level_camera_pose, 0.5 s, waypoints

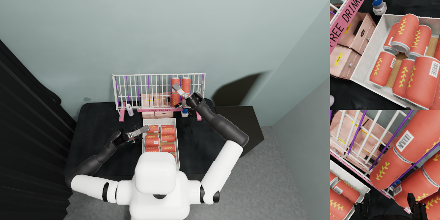R 114 1016 719, -20 82 54, 78 -21 59, 72. L -188 1175 539, 33 80 51, 42 36 -83, 72. Camera 1324, 0 84 54, 100 0 0
R528754430480582554578479559072 L453794385533580551542536417072

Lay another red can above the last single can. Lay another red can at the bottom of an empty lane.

R516777411485597521534485593072 L467793366518596521519517403072
